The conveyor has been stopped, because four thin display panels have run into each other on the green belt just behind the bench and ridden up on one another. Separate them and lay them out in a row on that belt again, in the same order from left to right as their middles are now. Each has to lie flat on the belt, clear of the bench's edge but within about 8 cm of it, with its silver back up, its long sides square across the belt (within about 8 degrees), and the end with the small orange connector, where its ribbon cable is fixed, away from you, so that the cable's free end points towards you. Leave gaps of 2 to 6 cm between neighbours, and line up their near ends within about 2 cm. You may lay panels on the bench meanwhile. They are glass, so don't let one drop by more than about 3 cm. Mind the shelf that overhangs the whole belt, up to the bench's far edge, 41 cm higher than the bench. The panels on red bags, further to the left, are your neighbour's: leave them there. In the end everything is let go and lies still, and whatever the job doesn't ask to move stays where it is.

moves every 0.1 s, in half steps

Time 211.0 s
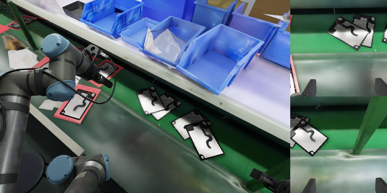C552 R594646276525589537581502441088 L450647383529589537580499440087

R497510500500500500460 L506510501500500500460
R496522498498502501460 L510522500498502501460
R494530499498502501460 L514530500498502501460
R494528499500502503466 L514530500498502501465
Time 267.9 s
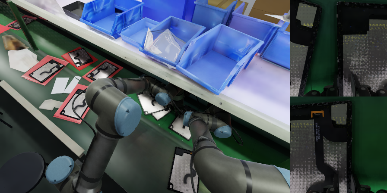C552 R579747379481597513578523442021 L552745399519597487579478442022

R492496506503500500516 L504504492497500500514
R492496506503500500516 L504504492497500500514
R492496503501500502514 L504504495497500500514
R500494500 L499504498
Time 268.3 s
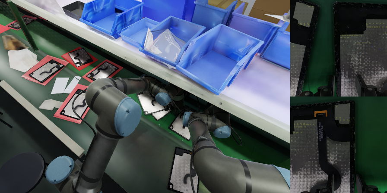C552 R578747380480597514578524442037 L553745398519597487578477442035

R500480500 L499490498
R503466500 L497476500
R503470500 L500478500
R503484500 L500488500
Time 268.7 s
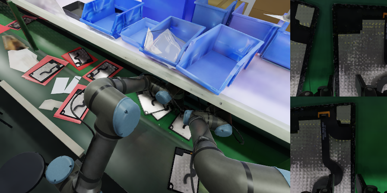C552 R578743380480597513578524442036 L553742398519597486578477442035

R503494500 L500500500
R503494500
R501496502
R500496500
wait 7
R502488499 L498496501
R503476498 L497488502
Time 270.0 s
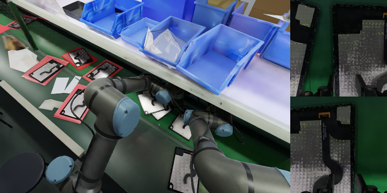C552 R579741379480597514578524442036 L553742398519597486579477443035

R502480489500498500500 L496488491
R499488481502496499500 L495490479
R496498473 L494496467502498499500
R496498473500496500500 L495496465502496499500
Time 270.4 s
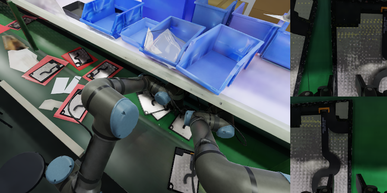C552 R578739376480597514579524444036 L551741395519597486579477443035

R496500473 L497494465
R495498472500496500500 L497494465500496500500
R495498472499496498500 L497496465
R496498481 L497496475
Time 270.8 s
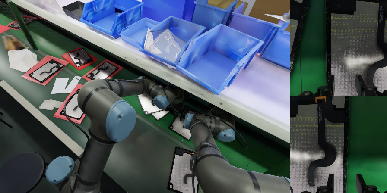C552 R578739371480597513580524445036 L551740389519597487580477445035

R497500482500496500500 L497496475500498500500
R495500476 L496496473
R495500472500496500500 L495498465500496500500
R496500471 L495498465502496499500
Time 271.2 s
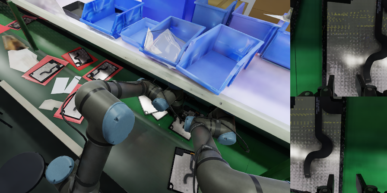C552 R577739367479597512581524447036 L550740384519597487582477447035

R496500473500496500500 L495498465
R496500473500496500500 L495498465500496500500
R498500472500494500500 L494498467
R499500481 L497496478
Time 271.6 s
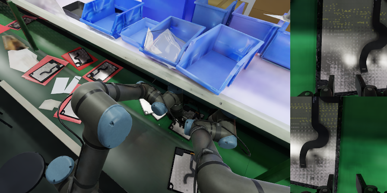C552 R576739362479597512583524449036 L548740379520597487583477449035

R499500481 L497496478502498499500
R498500480502498499500 L496496473
R496500471 L495498465502496499500
R496500471500496500500 L495498465
